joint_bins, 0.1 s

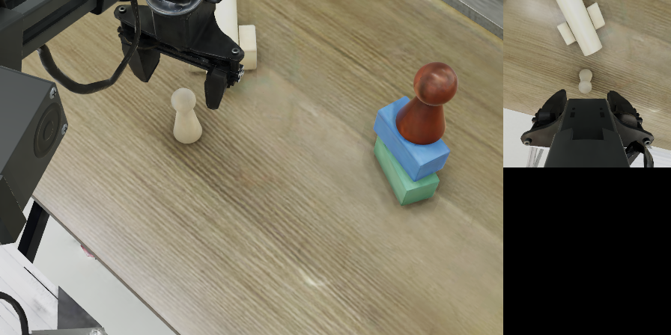R joints 24 1 29 0 61 5, 247 110 90, -1 0 -100, 32 -95 -1, 51. Camera 24 -171 601, 35 32 -88, 68 -73 0

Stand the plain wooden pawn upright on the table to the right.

128 131 131 127 121 128 255
